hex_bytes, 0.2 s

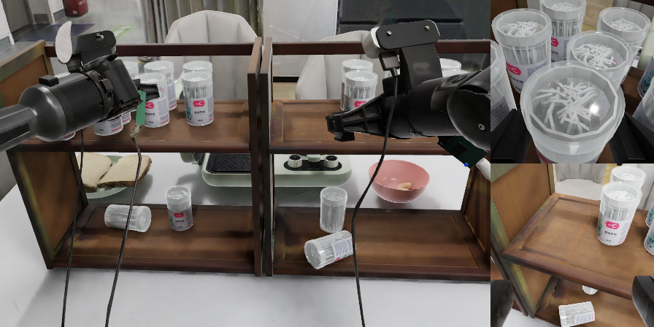R 154 249 542, -25 44 86, 96 -1 28, 83. L -235 278 676, -34 44 83, 92 -2 38, 49. Camera 604, -2 50 86, 100 3 0

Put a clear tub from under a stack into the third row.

8008008008008008000048048017FD7E78027FE8A9
